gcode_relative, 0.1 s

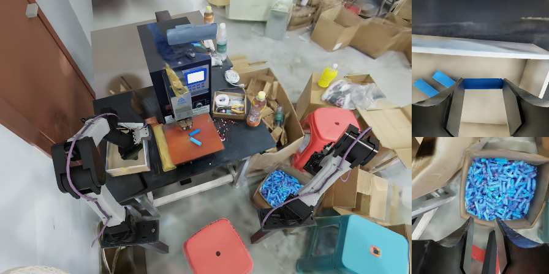R 241 -527 -121, 54 -29 -79, -64 -75 -16, 28. L 325 294 54, 7 -46 -89, -98 -21 3, 49. Camera -150 12 887, 53 -4 -85, -10 -100 -2

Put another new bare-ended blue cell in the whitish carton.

T1 G91 G1 X0.0 Y0.0 Z0.0 A0.0 B0.0 C0.0 S27.9
T2 G91 G1 X-0.3 Y-0.6 Z-2.4 A0.0 B0.0 C0.0 S35.8
